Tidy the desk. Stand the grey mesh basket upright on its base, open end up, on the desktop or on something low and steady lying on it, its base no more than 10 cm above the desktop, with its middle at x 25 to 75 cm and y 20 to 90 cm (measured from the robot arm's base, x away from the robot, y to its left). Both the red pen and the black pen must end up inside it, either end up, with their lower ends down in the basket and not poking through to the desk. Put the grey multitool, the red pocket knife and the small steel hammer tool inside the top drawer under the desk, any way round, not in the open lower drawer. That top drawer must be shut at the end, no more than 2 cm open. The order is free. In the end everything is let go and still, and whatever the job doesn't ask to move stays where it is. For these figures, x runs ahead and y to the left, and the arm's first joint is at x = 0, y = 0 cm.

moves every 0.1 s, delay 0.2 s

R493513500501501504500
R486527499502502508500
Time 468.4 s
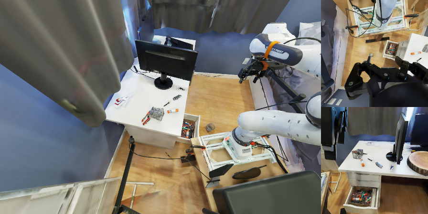C556 R645660403503597476400503500089e639577301

R479539499503503511500
R483532499502503510500
R481533498502502511500
R479534500503502512500
R475539500504502514500
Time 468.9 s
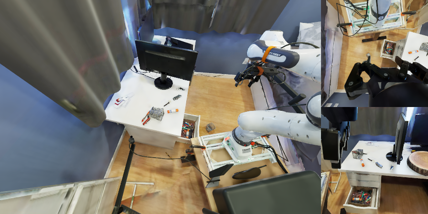C556 R641671402494597478400495503089e639577301

R481531500503502511500
R480532499503502511500
R479533500504502512500
R475538500504502514500
R481530500503501511500
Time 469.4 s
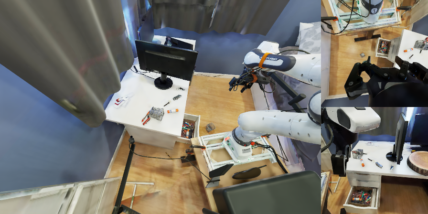C556 R633685402479596482402480507089e641576303

R481532500503502511500
R479534501504502512500
R476539501504502514500
R482531500503501511500
R482533500502502511500
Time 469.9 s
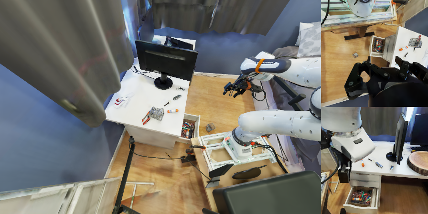C556 R626696402467594487406468508089e644575307

R481534502503502511500
R478539502504503513500
R484532501503502510500
R485535500502502509500
R483536502503502510500
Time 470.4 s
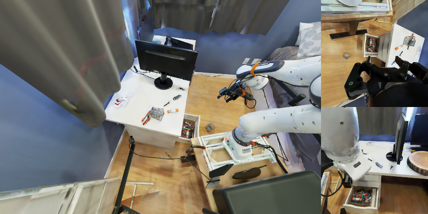C556 R618709401454588491411455510089e646573318

R481541503503502511500
R488535502502501508500
R490538502502501507500
R488539506503502508500
R485543508504502509500
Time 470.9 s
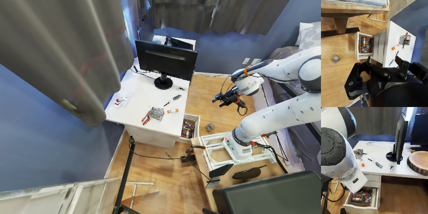C556 R611721400442581495419443512089e643572336

R490535508503501506500
R489538509502500507500
R486540510503501509500
R482544510504502511500
R487538508503501508500
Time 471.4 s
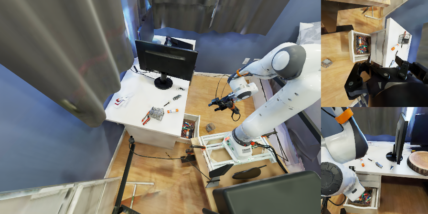C556 R605733399433574500427433513089e633576357

R487542507503501508500
R484543509504502510500
R482546509504503512500
R488538508503502509500
R488541507503502509500e494551553
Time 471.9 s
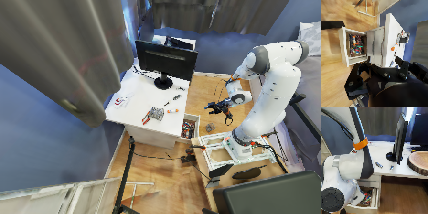C556 R597747399424564504437424513089e622590379

R484542508504503511500e498556552
R480544509505504513500
R485537508505503510500
R484539507504503510500
R480540509505504511500
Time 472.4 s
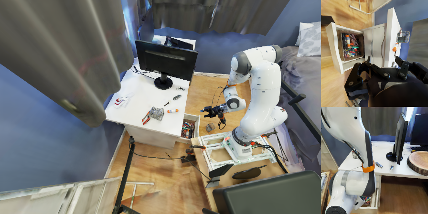C556 R591759399417555507446417512089e619605394

R477540510505504511500
R473542510505505512500
R471543511505505512500
R473538511505505511500
R472535513505505511500
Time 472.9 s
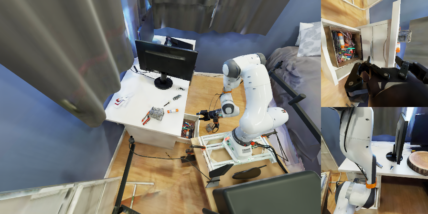C556 R582772400411544512457410511089e619624404

R472530514506505510500
R473526515506505509500
R481518513505504506500
R484515513504504505500
R486512513504504505500
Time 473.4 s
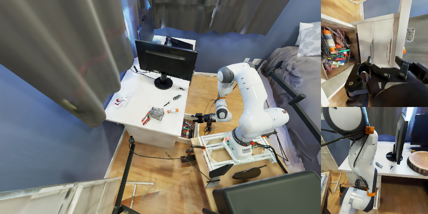C556 R572782402407534516467406509089e619641409

R487510513504504505500
R488509512504504505500
R490508510503504504500
R491507510503504504500
R492506510503504503500
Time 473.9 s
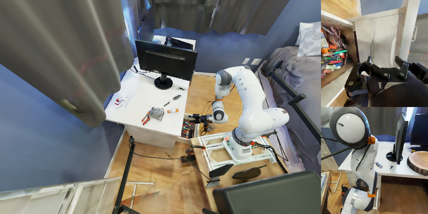C556 R567786403406530518471405508089e618647410

R492506510503504503500
R493505509503503503500
R495503509503503503500
R498502508503503502500
R500501508503503502500
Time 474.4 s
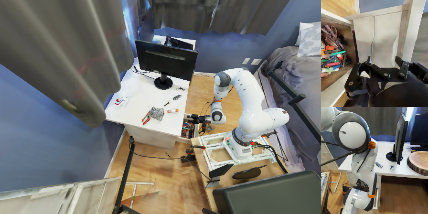C556 R564788404406528519473404508089e618651410

R500500508503503502500
R500499508503503502500
R500499507503503502500
R500500506502503501500
R500500503
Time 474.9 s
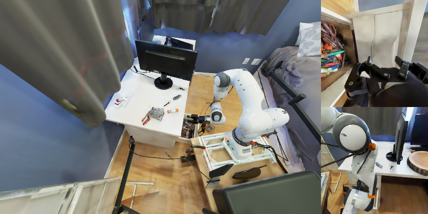C556 R564788405406527521474404507089e619652410

R500500501
hold
hold
hold
hold
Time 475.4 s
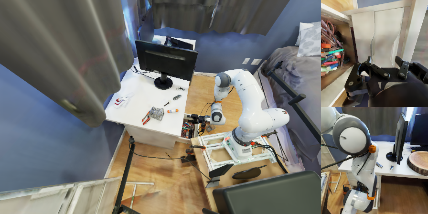C556 R564788406406526523475403506089e620653410

R492501502
R483501504
R476502505
R473504504
R475506502499497498500
R477507501499497497500
R480508500498497497500
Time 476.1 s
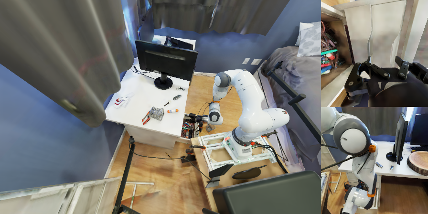C556 R557787409406523525477403505089e618653410

R481508500498498497500
R483507500498498498500
R483507500497498498500
R483507501497498498500
R483508501497498497500
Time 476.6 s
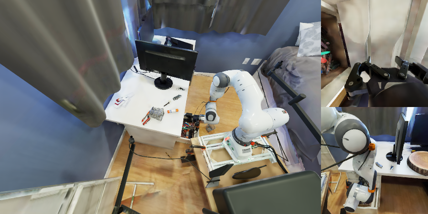C556 R550787410406523525477403504089e615653409

R487507500497498497500
R490505498497498498500
R493504497497498499500
R495503497496498499500
R496508498496498499500
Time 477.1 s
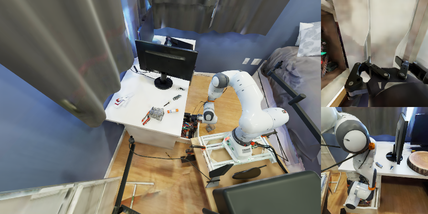C556 R547789411406524525476403504089e613653408

R496512498496498499500
R497516497497498498500
R498519497498498498500
R506516495498498498500
R515513494498498498500
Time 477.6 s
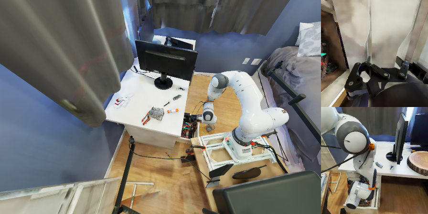C556 R546790411406524524476403505089e613655408

R523513492498498498500
R531513490498498498500
R543513487497498495500
R552513485496499492500
R561512483495499488500
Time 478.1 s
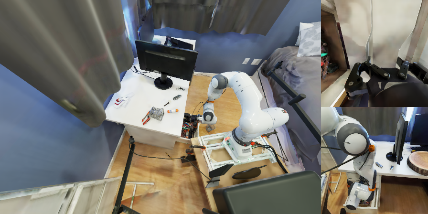C556 R548790411406523524477403504089e614655408

R567512482495499484500
R559512484495498485500
R560511484495498483500
R561511483495498481500
R553511485496498483500
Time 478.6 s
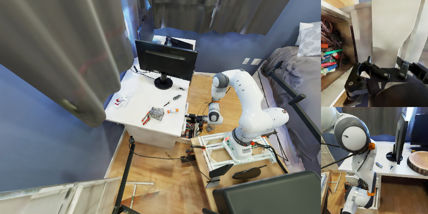C556 R564791407408532524469405508089e616651409

R557510484495498482500e510477501
R561510484495498481500e510476500
R554510485496498483500
R559509484496498482500
R562509483495498482500
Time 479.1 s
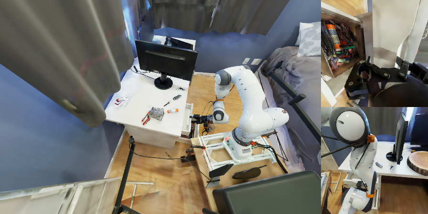C556 R575791404413544522458410511089e617644409

R555509485496498484500
R557509484496498483500
R556509484496499483500
R554509485496498483500
R545509487496498486500
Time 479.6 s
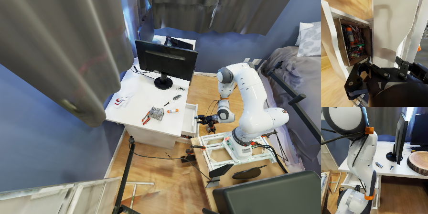C556 R588790401419554521447416513089e619639409

R542509488496498487500
R538509488496498488500
R536509489496498488500
R535509489497497488500
R534509489497497489500
